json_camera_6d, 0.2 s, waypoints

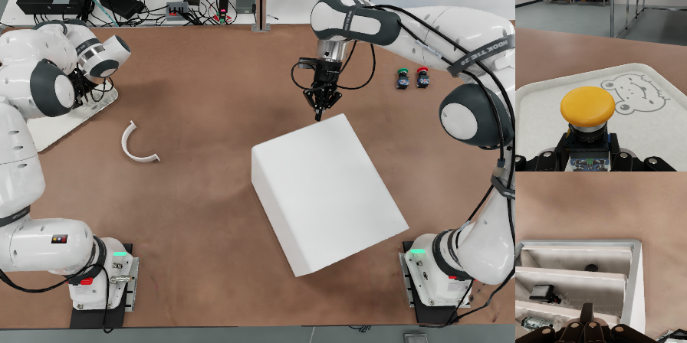R 193 -174 973, -11 89 43, 94 -5 33, 0. L -740 -258 1153, -80 51 30, -40 -84 36, 40. Camera 1024, -1 -36 -93
{"right": {"position": [0.193, -0.174, 0.973], "rotation": [-0.318, -0.445, 0.837, 0.942, -0.046, 0.333], "gripper": 0.000}, "left": {"position": [-0.740, -0.258, 1.153], "rotation": [-0.442, -0.172, -0.880, -0.397, -0.843, 0.364], "gripper": 0.040}}

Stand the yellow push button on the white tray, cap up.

{"right": {"position": [0.193, -0.174, 0.973], "rotation": [-0.319, -0.446, 0.836, 0.941, -0.047, 0.334], "gripper": 0.000}, "left": {"position": [-0.740, -0.257, 1.166], "rotation": [-0.446, -0.168, -0.879, -0.397, -0.844, 0.362], "gripper": 0.000}}
